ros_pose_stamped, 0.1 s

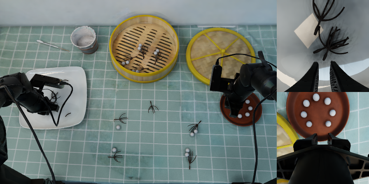R 291 -277 52, 1 0 -100, -97 25 -1, 23. L 268 351 34, 0 1 -100, -22 -98 -1, 13. Camera -1 0 855, 38 3 -92, 1 -100 -3
right_pose: {position: {x: 0.2911, y: -0.2769, z: 0.0521}, orientation: {x: -0.613, y: 0.790, z: -0.003, w: 0.002}}
right_gripper: {position: 0.0233}
left_pose: {position: {x: 0.2676, y: 0.3506, z: 0.0345}, orientation: {x: -0.994, y: 0.110, z: -0.001, w: 0.005}}
left_gripper: {position: 0.0132}

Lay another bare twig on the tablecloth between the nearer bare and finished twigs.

right_pose: {position: {x: 0.2911, y: -0.2770, z: 0.0522}, orientation: {x: -0.613, y: 0.790, z: -0.003, w: 0.002}}
right_gripper: {position: 0.0226}
left_pose: {position: {x: 0.2681, y: 0.3494, z: 0.0235}, orientation: {x: -0.994, y: 0.112, z: 0.001, w: 0.004}}
left_gripper: {position: 0.0115}
